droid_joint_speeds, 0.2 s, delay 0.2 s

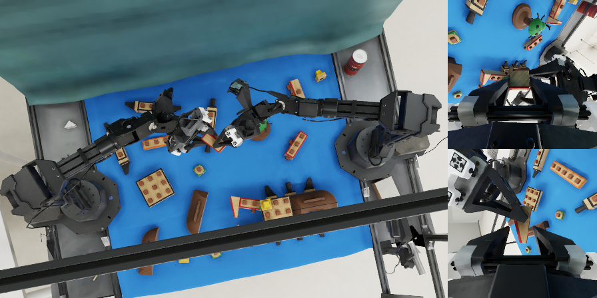R joints -22 -4 22 62 32 2, 66 12 249, -21 82 -53, 43 -41 -80, 42. L joints 24 -8 19 -34 46 -70, 89 44 248, -12 -66 -74, 39 -72 57, 31. Camera -193 47 1399, 20 -3 -98, -18 -98 0

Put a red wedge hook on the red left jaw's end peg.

[-0.15, -0.27, 0.07, -0.23, 0.24, 0.18, 0.36, 0.01, 0.01, 0.00, -0.01, 0.00, 0.02, 1.00]
